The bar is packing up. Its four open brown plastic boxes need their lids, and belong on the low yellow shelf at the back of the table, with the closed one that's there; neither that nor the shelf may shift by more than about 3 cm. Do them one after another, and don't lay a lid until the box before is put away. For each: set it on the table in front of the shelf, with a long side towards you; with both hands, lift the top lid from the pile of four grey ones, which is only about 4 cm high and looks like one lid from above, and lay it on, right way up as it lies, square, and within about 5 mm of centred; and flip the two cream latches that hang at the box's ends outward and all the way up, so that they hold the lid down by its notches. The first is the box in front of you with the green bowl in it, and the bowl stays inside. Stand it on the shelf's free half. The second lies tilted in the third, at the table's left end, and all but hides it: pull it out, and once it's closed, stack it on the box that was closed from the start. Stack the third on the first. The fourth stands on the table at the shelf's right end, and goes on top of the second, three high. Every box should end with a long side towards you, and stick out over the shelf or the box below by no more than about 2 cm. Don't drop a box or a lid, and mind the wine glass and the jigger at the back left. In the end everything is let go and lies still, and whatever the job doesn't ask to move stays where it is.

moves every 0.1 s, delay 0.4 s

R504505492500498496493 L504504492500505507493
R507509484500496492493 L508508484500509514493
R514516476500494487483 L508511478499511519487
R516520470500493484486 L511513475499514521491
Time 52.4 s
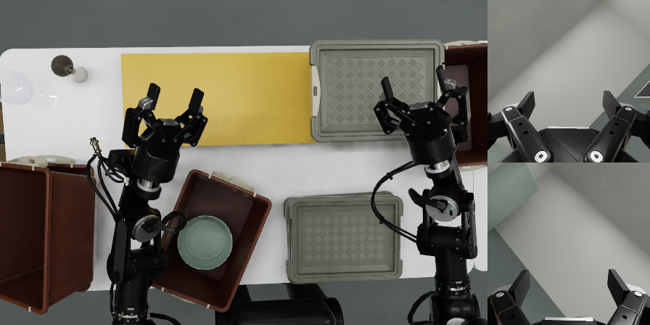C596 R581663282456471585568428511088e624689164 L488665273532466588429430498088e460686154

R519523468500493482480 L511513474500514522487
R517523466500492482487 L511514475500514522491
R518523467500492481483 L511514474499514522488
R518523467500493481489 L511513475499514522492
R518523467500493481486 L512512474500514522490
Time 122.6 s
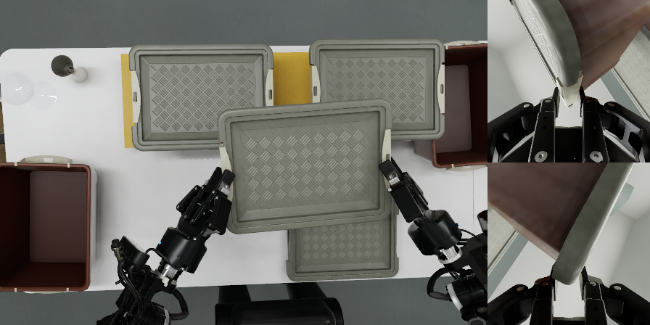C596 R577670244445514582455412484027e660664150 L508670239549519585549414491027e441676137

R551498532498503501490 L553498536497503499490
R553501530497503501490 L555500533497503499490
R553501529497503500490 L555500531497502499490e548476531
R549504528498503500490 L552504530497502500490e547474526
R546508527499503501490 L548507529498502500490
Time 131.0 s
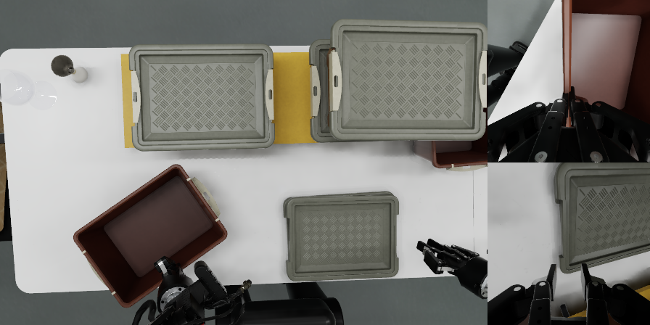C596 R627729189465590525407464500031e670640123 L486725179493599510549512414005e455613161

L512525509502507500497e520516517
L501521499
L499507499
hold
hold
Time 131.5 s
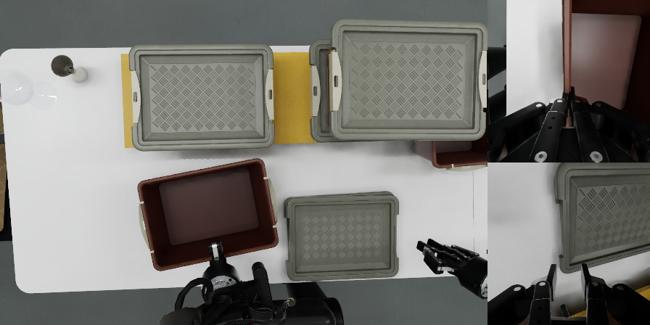C596 R627729189465590525407464500031e670640123 L505728187498599515518515403005e468613169

L501500501500500500532
L501500501500500500532
L501500500500501500523
L501500499500501500505
hold
hold
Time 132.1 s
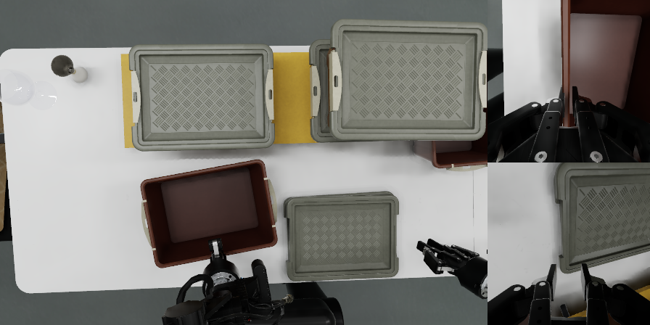C596 R627729189465590525407464500031e670640123 L504729187498599515518515403030e470615171

hold
R499503500 L497485498499498500500
R498506499 L494471498499496501500
R496508498 L507468499496489501500
R496508499 L520472495492484500500
R496509498 L528481498491482499500e531483498
R496510498 L528489498490480499500e537488501
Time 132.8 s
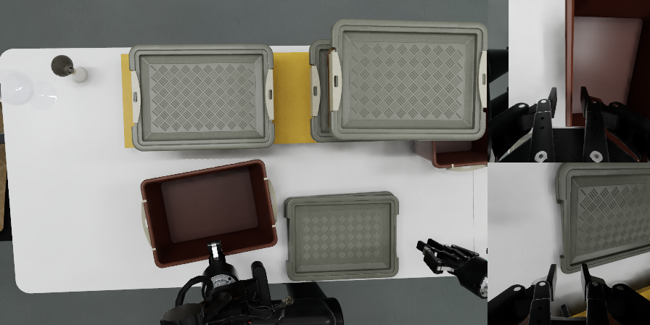C596 R627730189465590525407464499031e670641123 L503724185496599513520514403035e471612170

R496510498 L527496501493479500500
R496510498 L527500499494477499500
R497508499 L526507499498477498495
R498507499 L526513501501477498495
R498507499e500502503 L525517500503477498500
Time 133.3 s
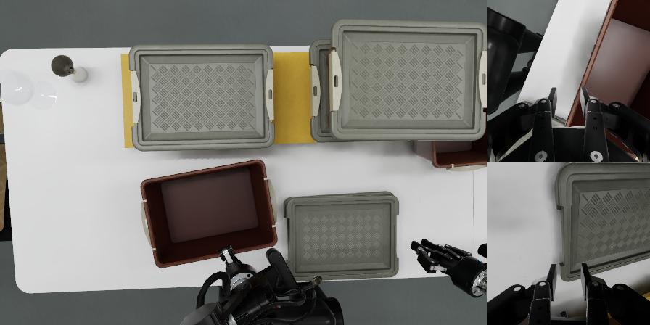C596 R625735188465590525407464499031e671646123 L517716181498600492554495416035e482606168

R498507498e500502503 L525520502504477497500
R498507500 L523522499503477496500
R497509500 L523523498502477494500e498524515
R496511500 L522524497501478493500e488531518
R496511501 L525525495499477490500
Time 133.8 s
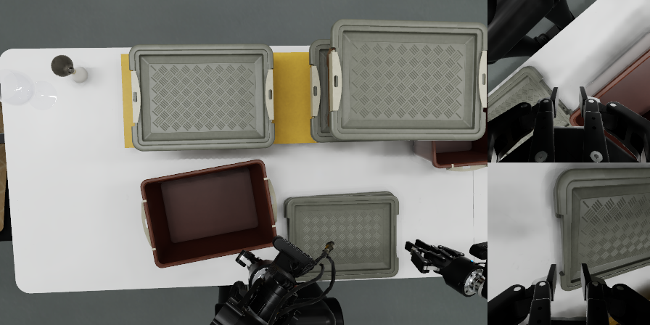C596 R624739187465590525407464499031e670649123 L532723181508599494585490448030e493609171

R495510502 L525527496499478489500
R496508503 L526528496499479489500
R497507503 L519528496499486493500e492542512
R497506502 L512528498499493496500e492542509
R498504501 L506517500499496498500
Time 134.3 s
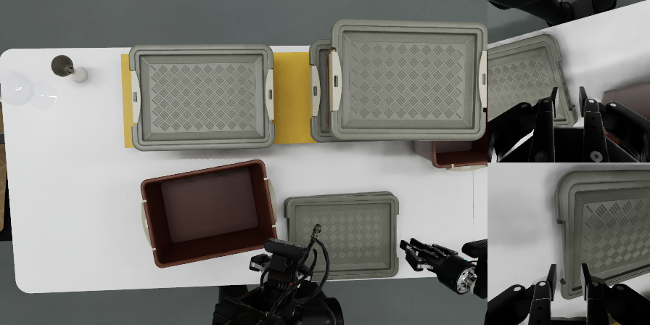C596 R623744187465590525407464499031e670653123 L545735181524597504596477487030e494621177

L501506500
hold
hold
hold
R497507502 L502507502
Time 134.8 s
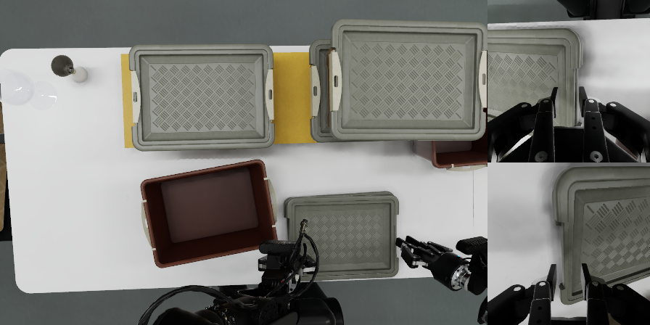C596 R622746187465590525407464500031e669658123 L550745180530595506595470501030e492636181

R494514504 L505514503
R493514504 L504515502
R494510504 L502512501e494520501
R497506503 L501508500e490517501
R498503501 L501504500
R500501501500501500469 L500501501500499500470
R500501500500501500469 L500500502500499500470
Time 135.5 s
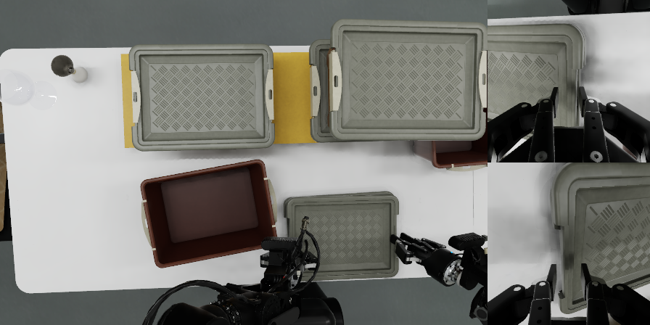C596 R620751189465590525407464499031e668662124 L552751181530595507595470500030e494640181

R500500500500500500483 L500500501500500500484
R500500500500500500490 L501499501500500499489
R500500500500500500490 L501499501500500499489
R500500500500500500490 L501499501500500500489
R499485501 L501484501
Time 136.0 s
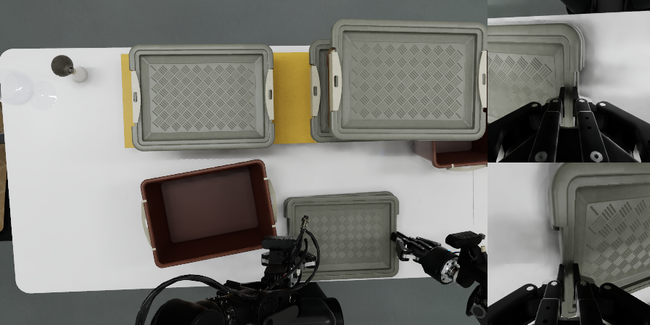C596 R620752189465590525407464500012e668662125 L552752181530595507595470501012e491642181

R499469502500499500490 L501469501501499500490
R502456517501496501490 L504453510501497501490
R505452531501494502490 L507445519501495502490
R501445542503494503490e501482526 L505437527503494502490
R497442544503494503490e498484531 L502434527503494502490
R472452536504494501490 L476450520503495500490
R447465527504495499490 L450467513504496499490e458460477
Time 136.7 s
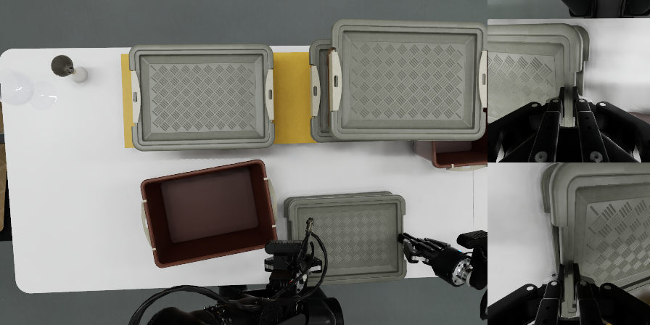C596 R620737194462590522408462497012e669657129 L553735183527596507596473506012e488631179

R437482512503495499490 L440487500501496500490e459469476
R441490506503496499490e487490537 L444497498501497500490
R447496500502496499490e487476536 L450504495500498499490
R452492502503496498490 L455504496
R446492504502497499490 L449503497500498499490e466493475
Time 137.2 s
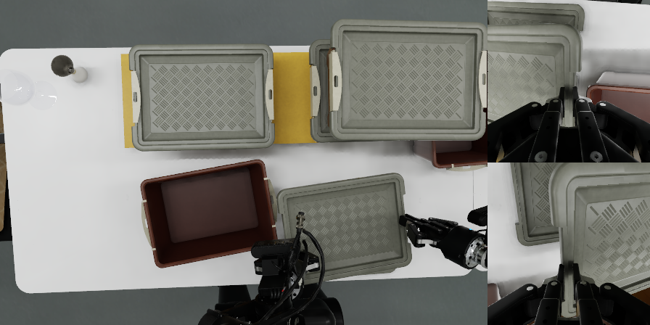C596 R603718208459589522409461489012e665653145 L537714191525596513595473513012e475614171

R439492506502497499490 L442502499e463494468
R436490509502497499490 L439500503500498499490
R435490511502497499490 L438499505
R434491513502497499490 L438498508498498499490
R435492513e437481530 L438498510
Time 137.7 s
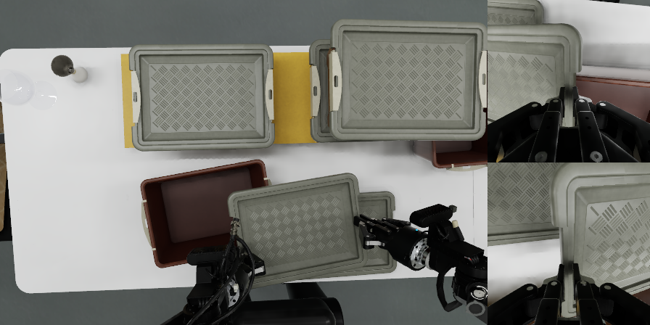C596 R576719207460589520408462487012e652644164 L511716189527595514595471514012e455611159

R437493515501499499490 L439497513
R438493515 L440496514499498499490
R449495512500499500490 L452497512
R461496509 L463498509498499499490
R479497505e474492500 L481499505
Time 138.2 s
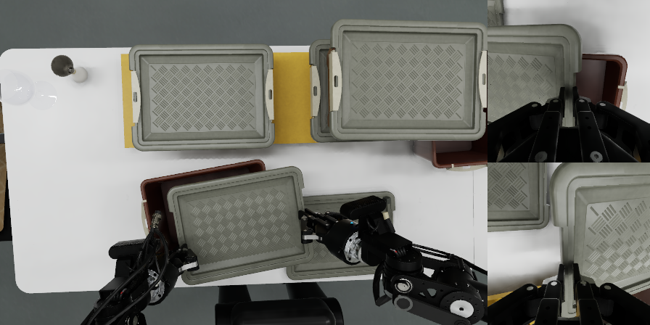C596 R544716212461590520408464486012e626635181 L479714193528595513594470515012e440614144

R493498501e488491499 L495500501
R499498501
R499499500
hold
hold
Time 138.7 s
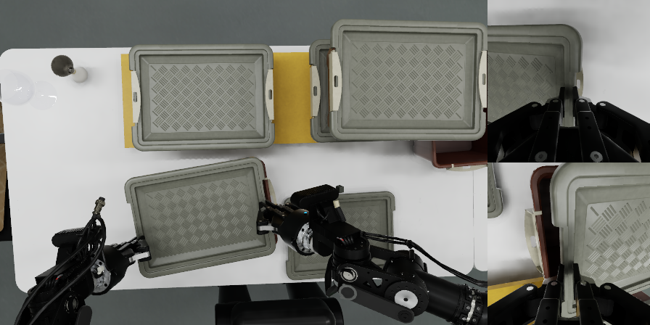C596 R528715216462590519408464486012e608633184 L463713197529595511594470516012e437617140

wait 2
R506504499500500499490 L508506499
R514510498 L515511498
R513516498 L514516498
R508519498e496496499 L509519498500500499490
R504518498e490492499 L504518498
R501514500 L502515499
R500509500 L501509500
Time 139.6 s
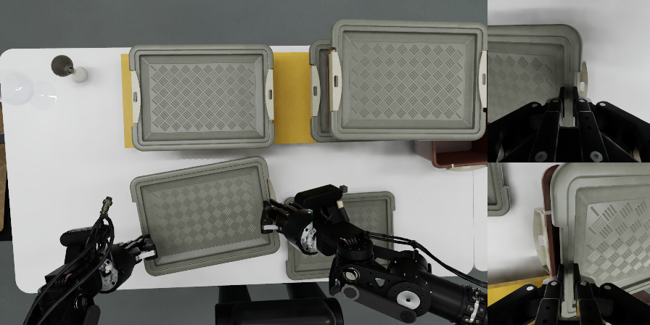C596 R532718216462590520408465485012e608633184 L467717197529595512594470517012e437617142

R500506499 L501505500
R500503500500500500515e495495499 L501502501500500500514
R500501500500500500515e495495499 L500501501500500500514
R500499501501500499511 L500500501500500500511
R502500501
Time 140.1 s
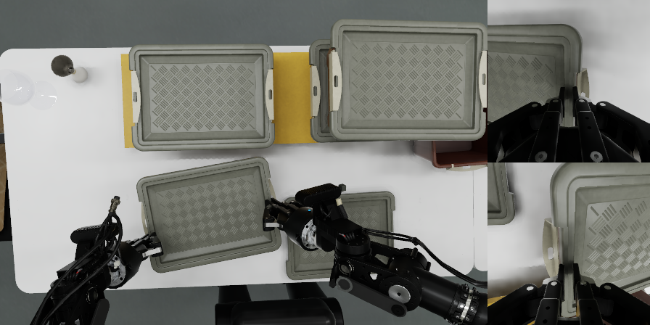C596 R533724216462591519408465485012e607632184 L468724196529595512593469517012e438619146

hold
hold
hold
R505490499500500501500 L493488497
R507479496500501504500 L488476495
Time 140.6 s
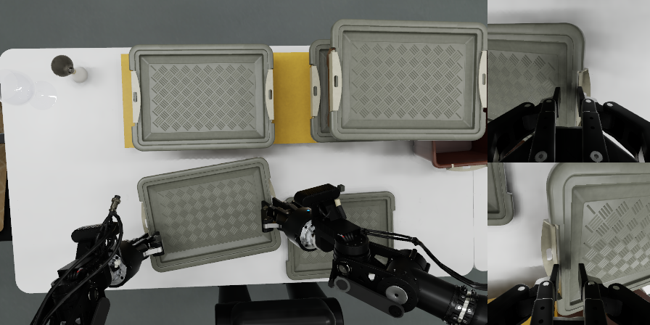C596 R532724215462591520408465485025e607631183 L468724197530595512593468517025e438619145

R506484499501503509511 L504477505504499501491
R504496501502504512511e523499498 L523484514506498501491
R505504499501504510506e519504499 L527489512504499500494
R505504499501504511509 L526488513505499500491
R503503500501504513508 L529486515507498500492
R505505499501504510505 L525488513506498500500
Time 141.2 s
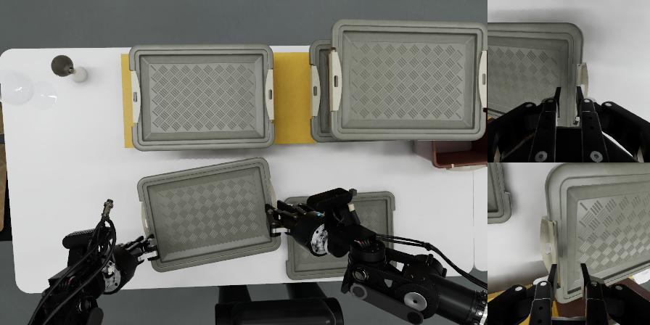C596 R534719215453585522412455487035e613629182 L470716198528595516593469518018e438617142

R504505499501505512508 L526494510508497497500
R503505498501506516507 L531498511512496495500
R507508497501507516509 L530504505512496494493
R507510496502507516506 L525509502511496494493
R507510496502508516507 L521512499510495493500
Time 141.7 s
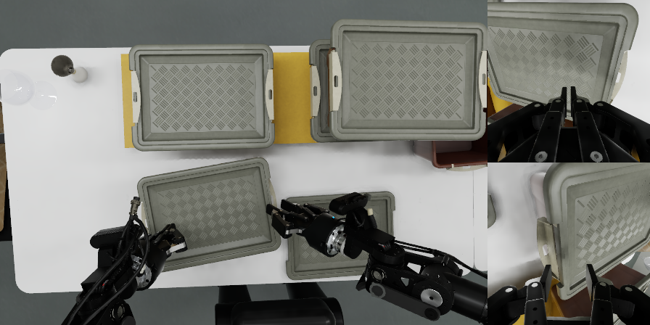C596 R535720215437573528423437490046e623635182 L482711205528592528592466520008e440614145

R507512495501508516500 L520513498510496492500
R507512495501508516505 L519513497510496492500
R508513497502509515500 L519513498510496493500
R510514496502509515500 L518515496509496493500
R511515494502509516500 L517517495508497493500
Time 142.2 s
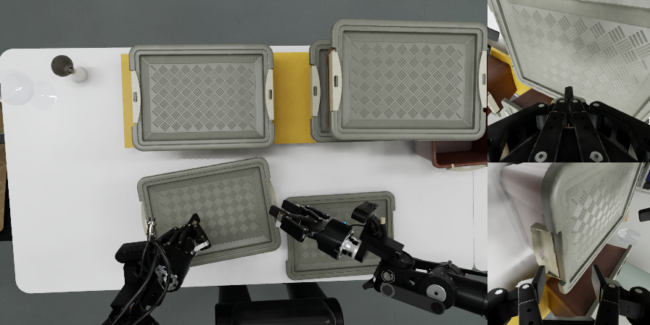C596 R536722214422549540445417495058e633650179 L495714209534579551585451518000e440619148

R500515495501508515500 L507517490504499496500
R489514496501507513500e493550477 L497515488
R478506499501504508505e490537483 L492512490e492513493
R477505501498503502505 L493511492e491513492
R484495502 L496506496
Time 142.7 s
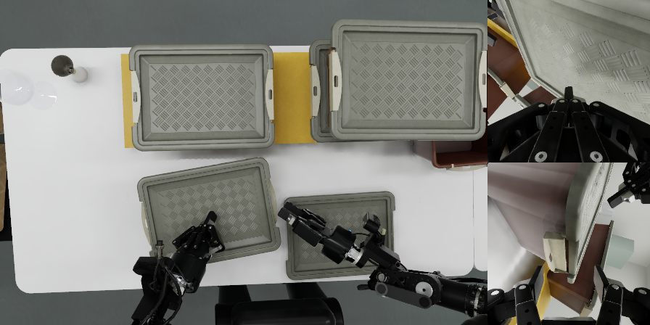C596 R540727213419525553468405496061e636666173 L502720209538565566578440514000e440629155

R494489501 L496506496
R504490502e510500494 L496506496
R508491503e513501491 L496505496
R510491503 L496505496
R509490502 L496506496e495506494
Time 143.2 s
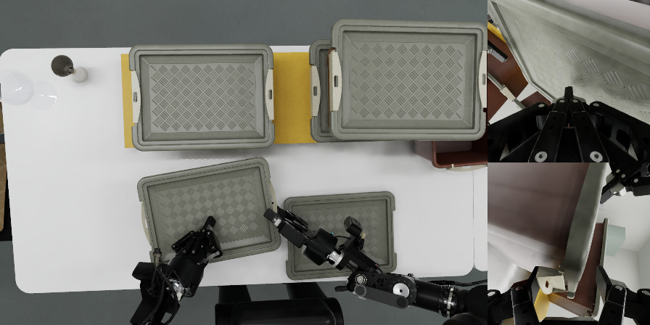C596 R531727213420518557476403498065e633679168 L501723206540563567578438512000e438634153

R507488502 L496506496e494507493
R505486502 L496506496
R502485502 L497506496
R500485501e507498496 L497506496
R500490501e505501495 L496505496
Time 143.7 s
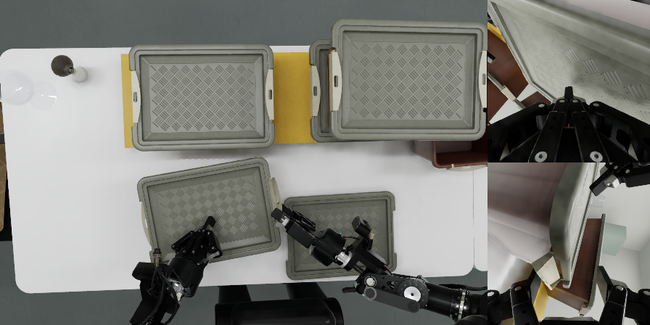C596 R536724213420519557476403498067e638677166 L501723206540563567578438512000e437635152

R499493500 L496505496
R497494500 L497506496e496506494
R496493500 L497506496e495507493
R495494500 L496506496
R493496500 L496506496
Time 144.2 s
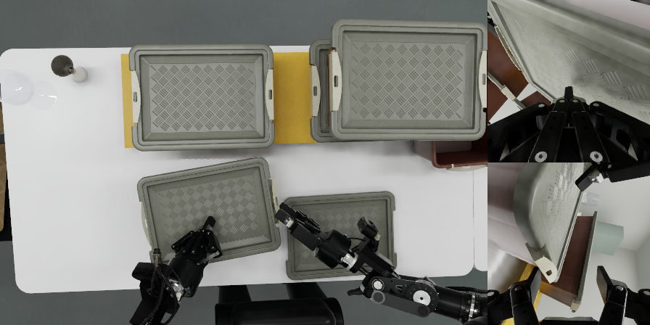C596 R536719214420518557476403498067e640675166 L501723206540563567578438512000e437636151

R491496499 L497505496
R493497499e498506497 L497505496
R496497498e500506496 L497506496
R497498497 L497506496
R497498497 L497505496
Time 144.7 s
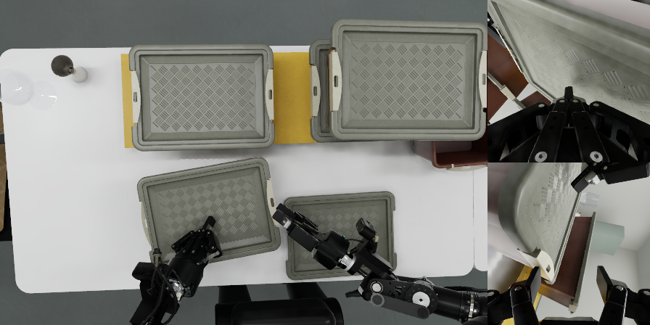C596 R534718214421518558476403498067e640676166 L501723206539563567578438512000e436637150

R497498498 L497505496
R497498498 L497506496
R497498498 L497506496
R497498498 L497505496
R497498498 L497505496
R507494499 L503496502498499501514
R517490500 L509486507499499501505
R505490503500497498485 L502481518506497497512
R487493504499495496485 L494481526513495492510
R478493501500494496479 L486488526514492492523e493519492
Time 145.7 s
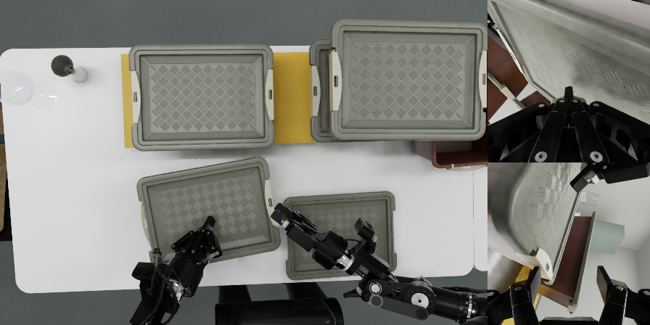C596 R534717213420518557476403498067e640676166 L501723206538564566578439514003e435637149

R478495501500494496486 L488490524514492492517e495524493
R480496501499494495480 L485490519514492492522
R480495501500494495486 L483490515513493493515
R478495502500493495480 L478493506511494495515
R476498501499493494486 L476494499511494496509e487529465
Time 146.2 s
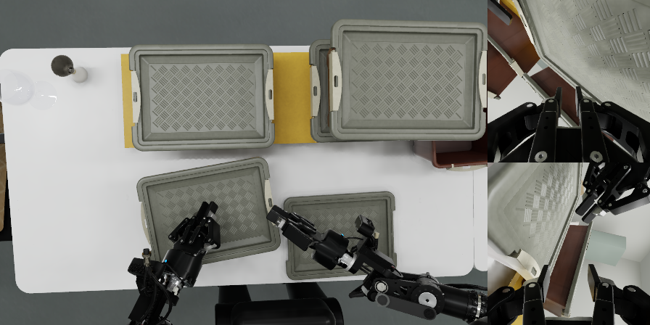C596 R530714213417523550472404497044e640672169 L499715217538548579571430508025e434640148

R473499501499493492486 L470497491510493497509e487529456
R471500499499493491492 L468501486508493497505
R474500499500494491490e476495511 L468501481507494498500
R477503498500495492494e477496509 L468500478506494500500
R483503499499496494500 L473501481504495500500
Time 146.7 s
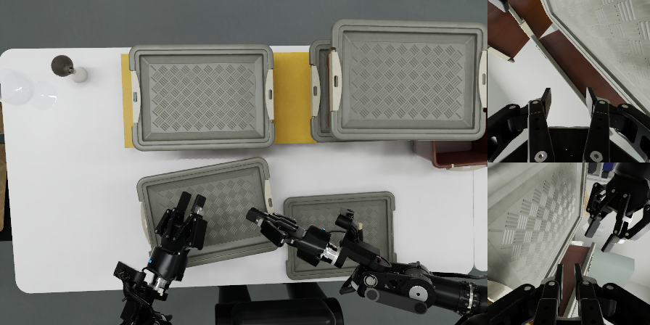C596 R518714212414535537460408496011e630667176 L489708221532520593562422496052e431652137

R485504499499497494500 L475503480503496499500
R486506500499497493500 L473504477503497498500e500500473
R484506498499496493500 L470506475502497498500
R490503501500498496500 L480505485
R488503500500498495500 L486512486498499498505
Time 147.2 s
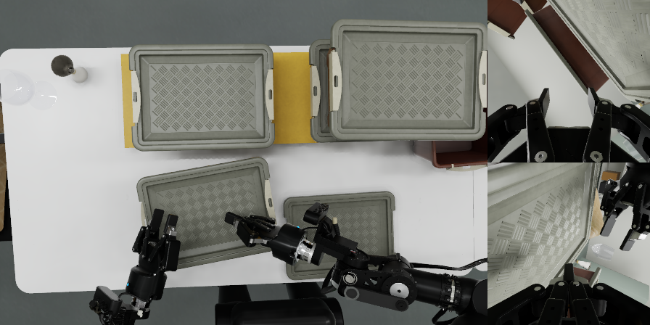C596 R508715210417547529450414493000e620664180 L477708212525510596561421492054e429658121

R483506499499498492500 L484517481496501495505e505507473
R482502498500497493500 L484519482495501495500e508511465
R488505498500497495500 L484524483492500494500
R494511499500498495500 L489530483490503492500
R497511499500499496500 L493522488493503494500e509510481
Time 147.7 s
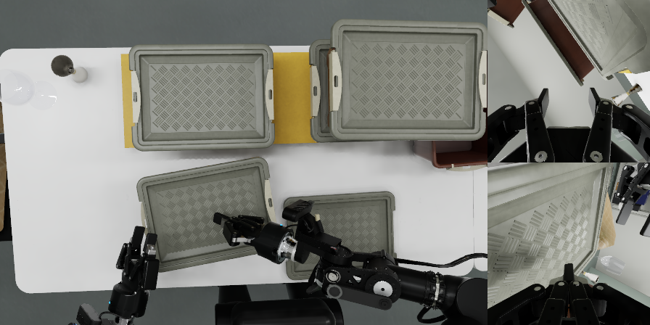C596 R500719208422558524439421492000e611661182 L466712202525508597556417492058e430659110

R503507499 L497523491492501495507
R508507500 L506529491490503493507
R508506501 L506523493493503494500
R507506501 L515504506498501498500e507512494
R507507501 L526493516e507512495
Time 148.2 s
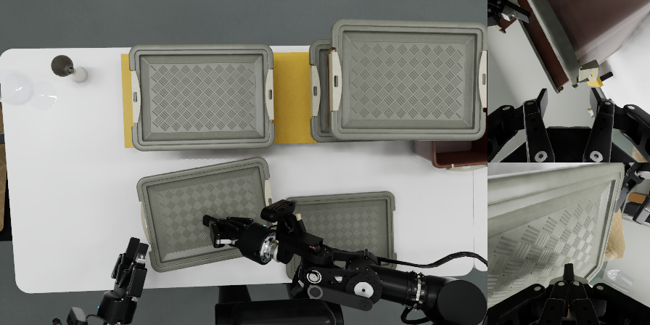C596 R497723207425563520434425490000e604661183 L462724195529519594545411503061e434664098

R506506501e506507498 L519491511
R505505501e504506498 L506491504
R505505501 L500489501
R505505502 L496489500
R504505502 L494490500e502497492
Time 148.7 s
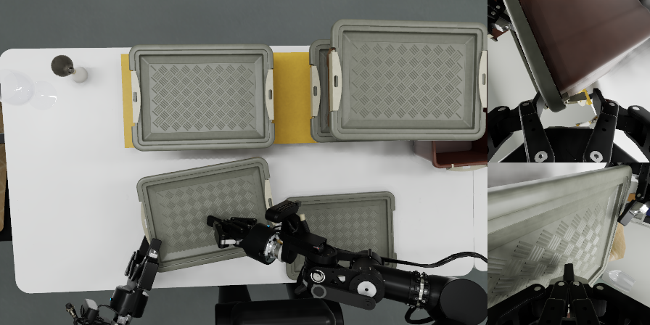C596 R499724206425562521435425489000e605661183 L469729196532524592541409509065e436668097

R504505502 L493490500e503498490
R504505502 L492490499
R504505502 L494488500
R504505502 L496486500
R504505502 L499485500
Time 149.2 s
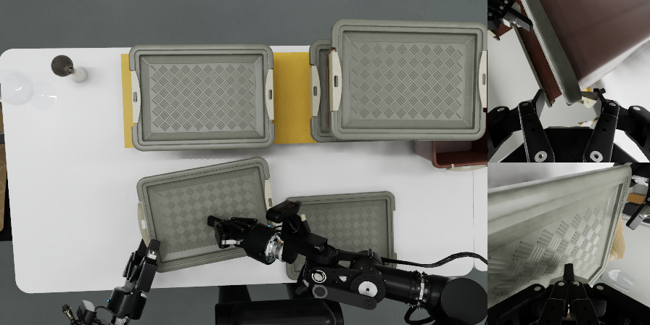C596 R499724206424562521435425489000e606663182 L467726196532524592541409509066e435665095

R504505502 L502485501e503496491
R504505502 L502491501e505502490
R504505501 L503493500
R504505501 L505493501
R504505502 L505492501
